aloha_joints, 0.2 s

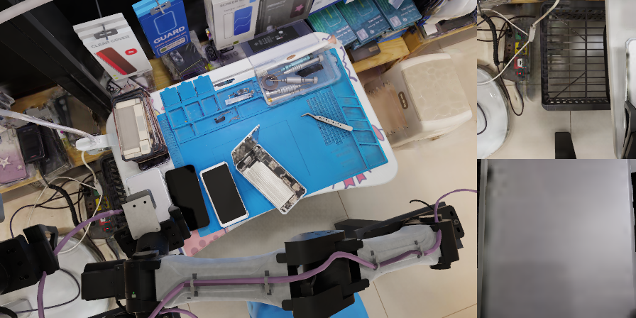R joints 78 150 130 -60 33 73, 198 194 41, 57 2 -82, 5 -100 1, 79. L joints 12 60 66 -76 4 11, 208 340 240, 36 -1 -93, -1 -100 0, 77. Camera 156 23 745, 15 -5 -99, -30 -95 0
[0.202, 1.044, 1.159, -1.324, 0.077, 0.192, 0.86, 1.369, 2.621, 2.263, -1.051, 0.584, 1.267, 0.89]

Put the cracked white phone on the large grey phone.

[0.202, 1.044, 1.159, -1.324, 0.077, 0.192, 0.85, 1.367, 2.625, 2.302, -1.086, 0.581, 1.267, 1.00]
